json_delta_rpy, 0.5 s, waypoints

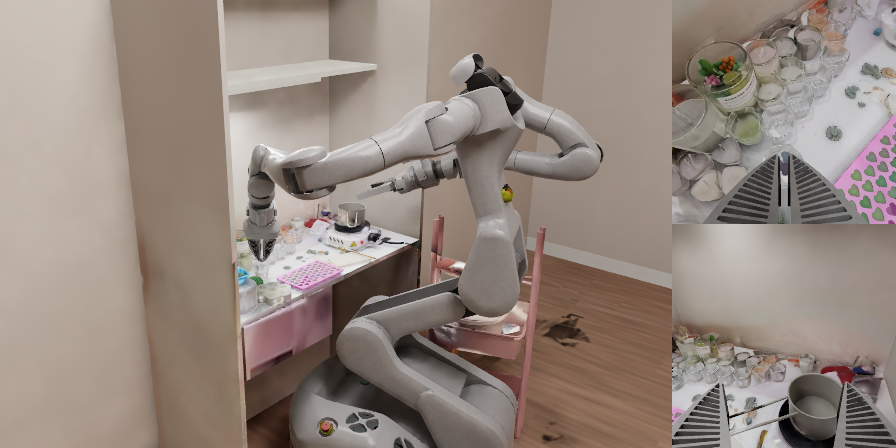R 353 -262 205, 92 -1 -38, -2 -100 -2, 119. L 575 51 69, 25 -42 -87, -89 -46 -3, 9. Camera -301 1666 836, 35 -87 -34, -93 -37 0

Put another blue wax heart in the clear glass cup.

{"left": {"position": {"x": -0.6, "y": 6.0, "z": -3.6}, "rotation": {"roll": 0.0, "pitch": 0.0, "yaw": 0.1}, "grip": 0.05}}
